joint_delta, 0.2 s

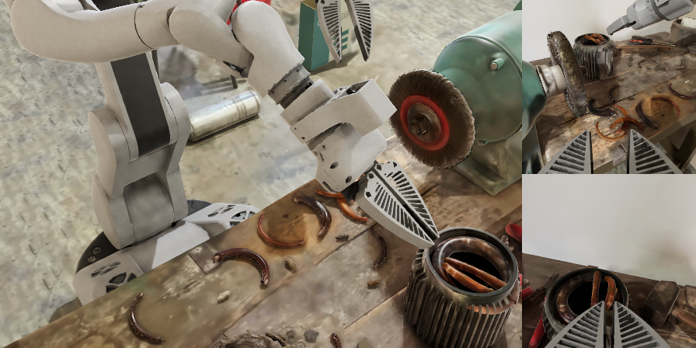R joints -16 -10 -28 -89 40 -57 -23, 779 -10 158, 80 25 -55, 30 -96 -1, 7. L joints 87 33 -28 -160 -51 65 -1, 430 174 180, 74 -37 -56, -45 -89 0, 39. Base. Camera 1092 -491 770, -59 42 -69, 58 81 0

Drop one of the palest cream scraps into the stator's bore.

R507495486517493521522493 L500500500500500500500501 B500500500
